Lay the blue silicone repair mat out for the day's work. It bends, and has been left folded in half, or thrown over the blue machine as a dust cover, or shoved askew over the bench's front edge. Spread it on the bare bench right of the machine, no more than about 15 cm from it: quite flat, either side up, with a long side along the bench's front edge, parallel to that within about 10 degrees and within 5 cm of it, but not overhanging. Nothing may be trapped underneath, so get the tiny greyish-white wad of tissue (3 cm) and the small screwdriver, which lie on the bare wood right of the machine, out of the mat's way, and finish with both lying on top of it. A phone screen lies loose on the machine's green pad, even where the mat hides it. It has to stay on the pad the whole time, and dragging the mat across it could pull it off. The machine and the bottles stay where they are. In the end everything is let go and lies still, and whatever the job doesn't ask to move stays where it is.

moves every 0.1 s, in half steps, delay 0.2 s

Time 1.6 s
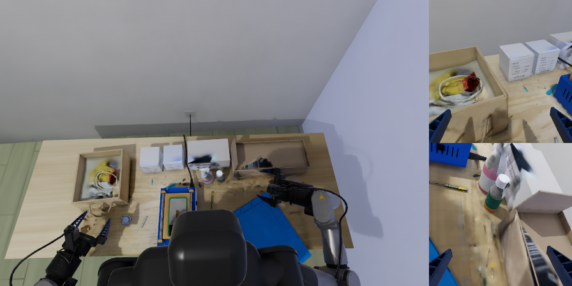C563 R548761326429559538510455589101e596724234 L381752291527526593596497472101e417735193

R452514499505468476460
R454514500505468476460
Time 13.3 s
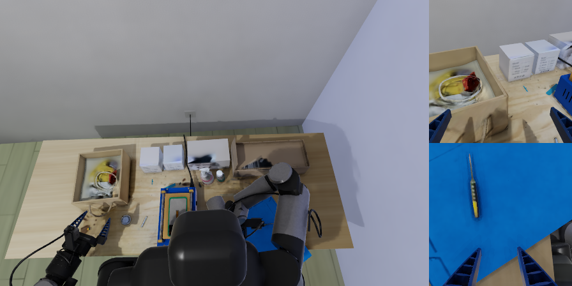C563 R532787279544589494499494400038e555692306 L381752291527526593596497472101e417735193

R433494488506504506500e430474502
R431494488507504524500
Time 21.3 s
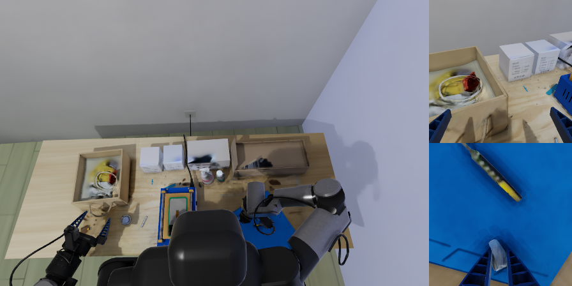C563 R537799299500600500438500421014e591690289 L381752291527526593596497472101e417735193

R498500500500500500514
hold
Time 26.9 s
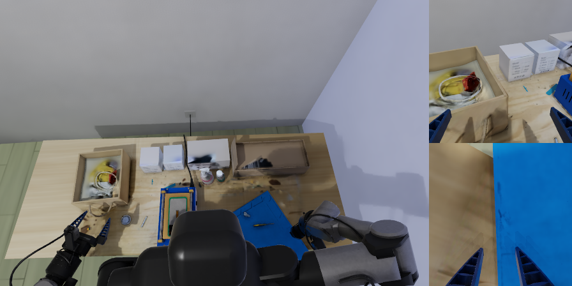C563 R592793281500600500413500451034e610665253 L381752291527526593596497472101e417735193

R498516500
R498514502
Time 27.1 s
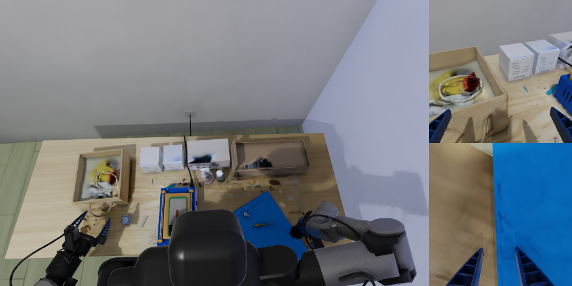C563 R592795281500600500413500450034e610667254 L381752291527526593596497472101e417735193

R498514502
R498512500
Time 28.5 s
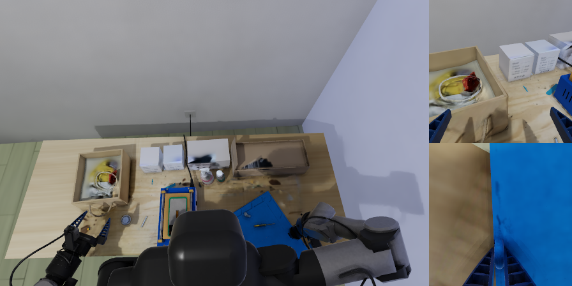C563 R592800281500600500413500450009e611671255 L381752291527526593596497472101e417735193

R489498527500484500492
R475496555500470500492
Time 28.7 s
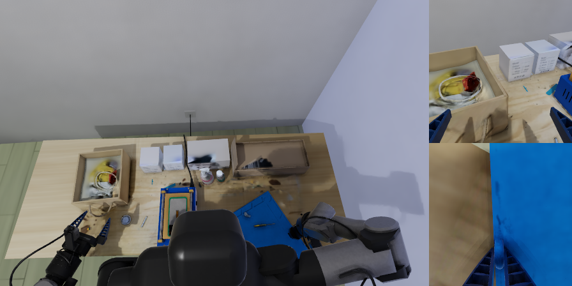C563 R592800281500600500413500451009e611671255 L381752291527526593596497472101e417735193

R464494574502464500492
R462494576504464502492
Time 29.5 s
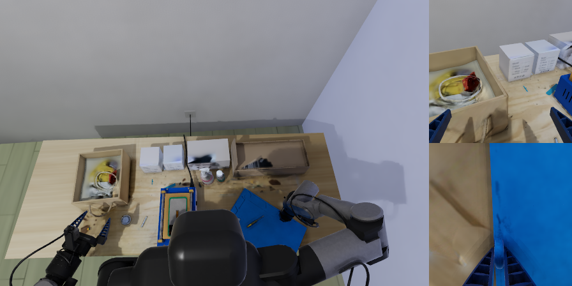C563 R579799302501600499446500416009e607679268 L381752291527526593596497472101e417735193

R441498557502464500492
R437498555502464502492e474534537
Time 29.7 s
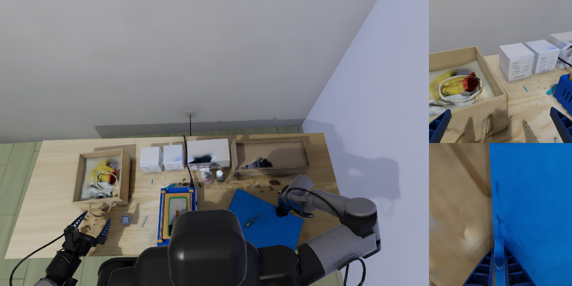C563 R575799308501600499457500410009e604682272 L381752291527526593596497472101e417735193

R439496547502466502492e474532533
R448500535502474502492
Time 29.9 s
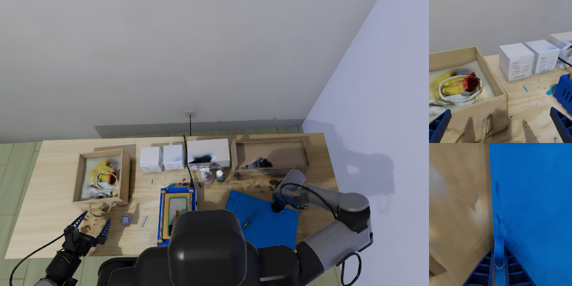C563 R569799313501600499470500405009e602684276 L381752291527526593596497472101e417735193

R456500528502478500492
R473498521502488500492
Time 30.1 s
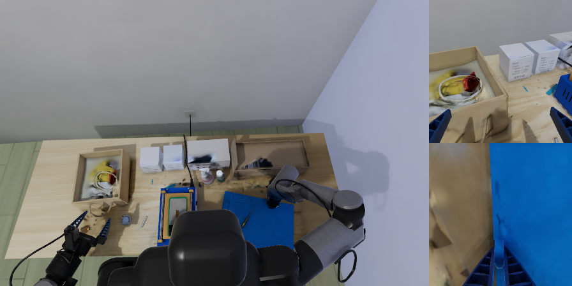C563 R564799317500600500481500402009e599687279 L381752291527526593596497472101e417735193

R477496517500490500492
R479498517500488500492
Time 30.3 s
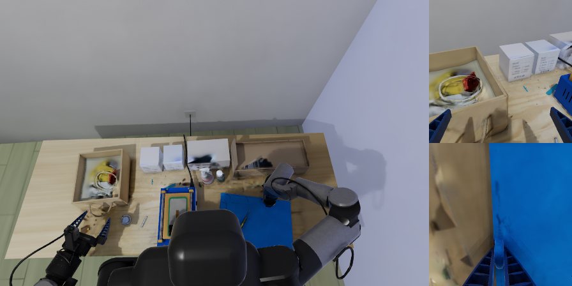C563 R560799319500600500487500401009e597689282 L381752291527526593596497472101e417735193

R475498519502488502492
R479498515502492502492
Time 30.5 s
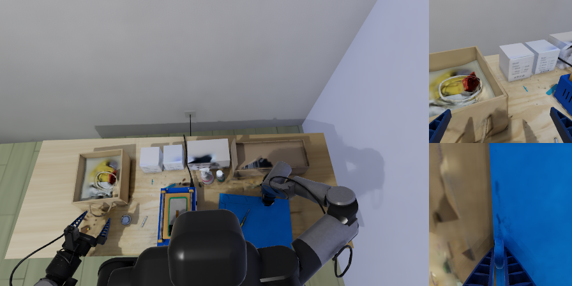C563 R558799320501600499491499400009e596689283 L381752291527526593596497472101e417735193

R483498511502494500492
R485498511500494500492
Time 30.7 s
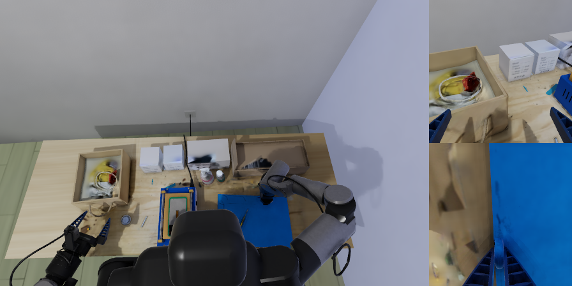C563 R557799321500600500495500400009e595690284 L381752291527526593596497472101e417735193

R485498511500494500492
R485498509502494500492
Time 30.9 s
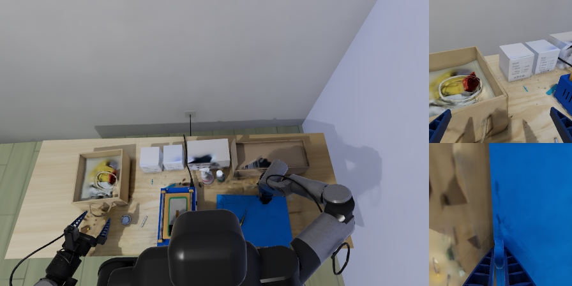C563 R555799322500600500497500400009e594690285 L381752291527526593596497472101e417735193

R485498509502494502492
R488498507
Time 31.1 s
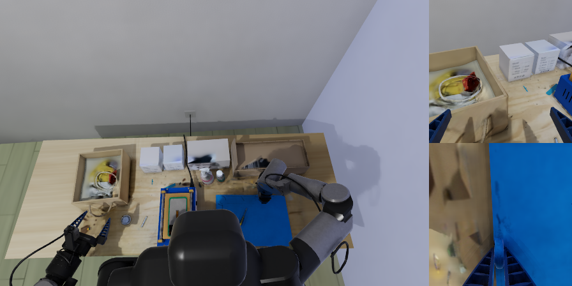C563 R554799322501600500499500400009e594691286 L381752291527526593596497472101e417735193

R492498508
R494498506
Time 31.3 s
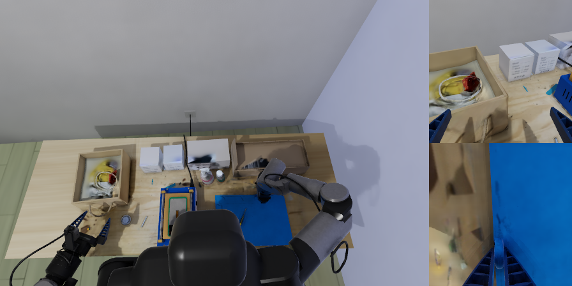C563 R554799323500600500501500400009e593691286 L381752291527526593596497472101e417735193

R496498506
R496498506
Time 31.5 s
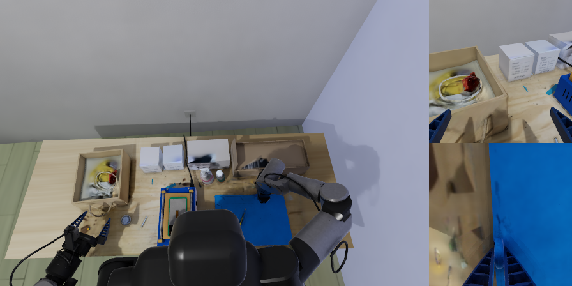C563 R553799323500600500501500400009e593691286 L381752291527526593596497472101e417735193

R496498506
R496498504
R498498502
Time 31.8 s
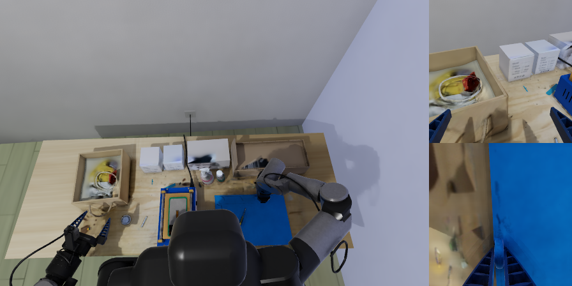C563 R553799323500600500501500400009e593691286 L381752291527526593596497472101e417735193

hold
hold
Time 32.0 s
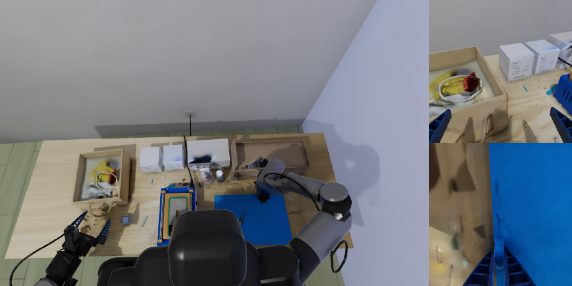C563 R553799323500600500501500400009e593691286 L381752291527526593596497472101e417735193

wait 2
R500500500500498500522
R500500500500498500522
R500500500500500498517
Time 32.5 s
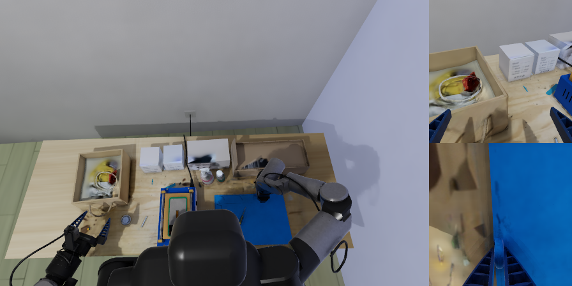C563 R553799323500600500501500400011e593691286 L381752291527526593596497472101e417735193

hold
hold
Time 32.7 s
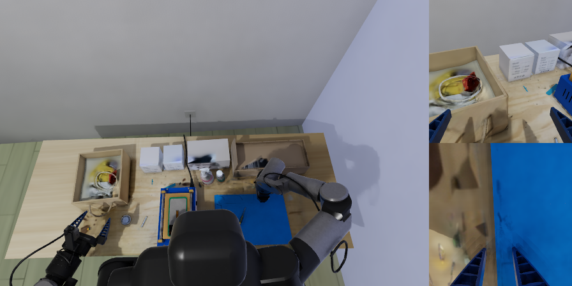C563 R553798324500600501501501400028e593691286 L381752291527526593596497472101e417735193

hold
hold
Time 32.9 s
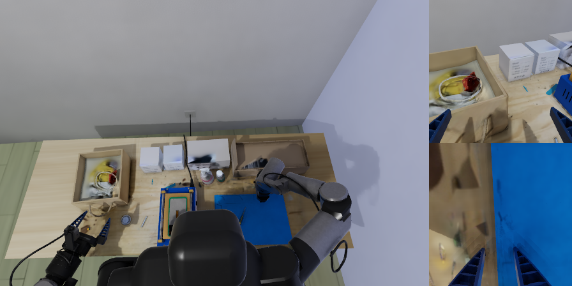C563 R552798324500600501501501400030e593691286 L381752291527526593596497472101e417735193

R502456498
R500410498
R500386508
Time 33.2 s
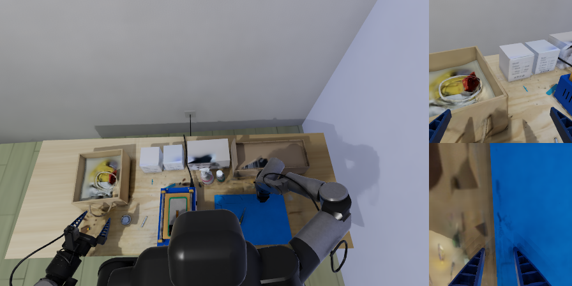C563 R553797323500600500502500400030e593690286 L381752291527526593596497472101e417735193

R500386508
R500430508
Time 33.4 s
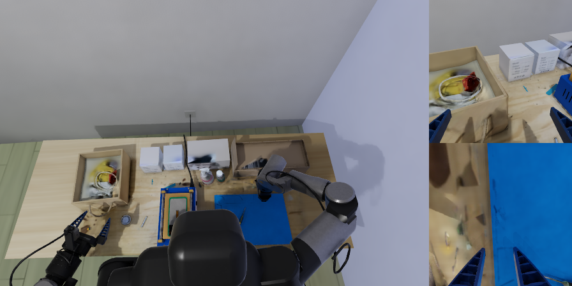C563 R553788322501600499502499400030e595685285 L381752291527526593596497472101e417735193

R500474508
hold
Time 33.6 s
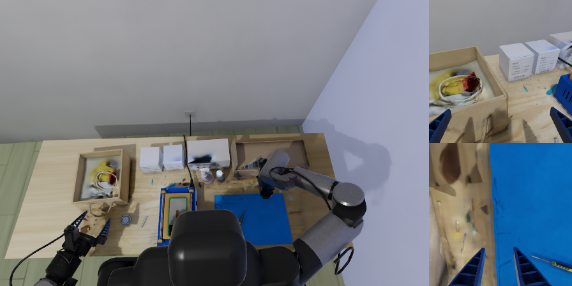C563 R553778323500600500502500400030e597680284 L381752291527526593596497472101e417735193

hold
hold
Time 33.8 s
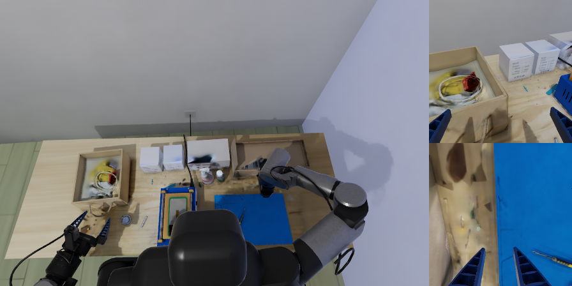C563 R552776323500600500502500400030e597679283 L381752291527526593596497472101e417735193

hold
hold
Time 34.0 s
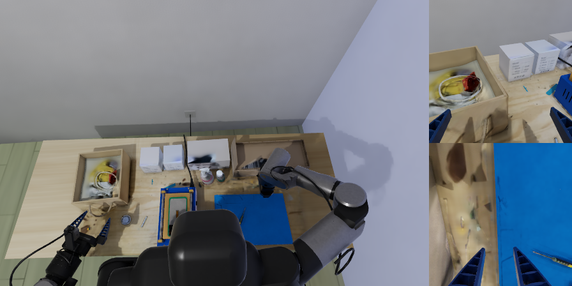C563 R552776323500600500502500400030e597679283 L381752291527526593596497472101e417735193

hold
hold
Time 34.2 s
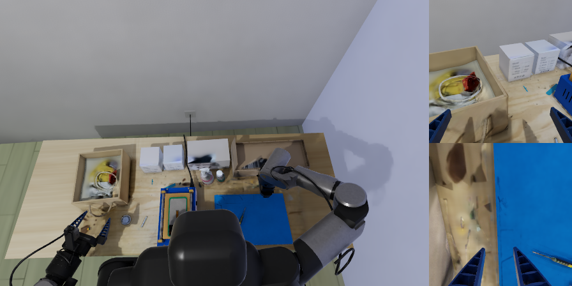C563 R553776323500600500502500400030e597679283 L381752291527526593596497472101e417735193

hold
hold
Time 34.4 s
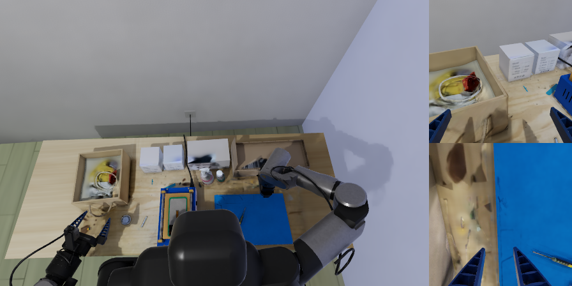C563 R553776323500600500502500400030e597679283 L381752291527526593596497472101e417735193

hold
hold
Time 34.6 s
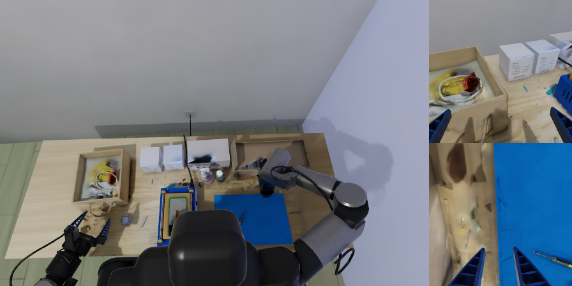C563 R553776323500600500502500400030e597679283 L381752291527526593596497472101e417735193

hold
hold
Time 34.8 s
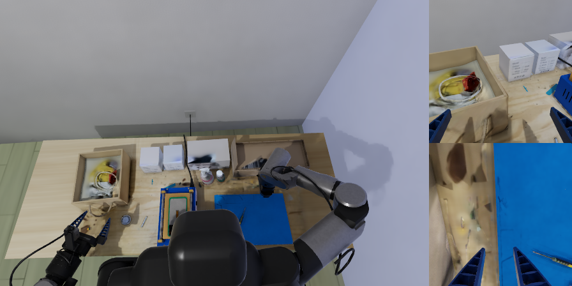C563 R553776323500600500502500400030e597679283 L381752291527526593596497472101e417735193

done
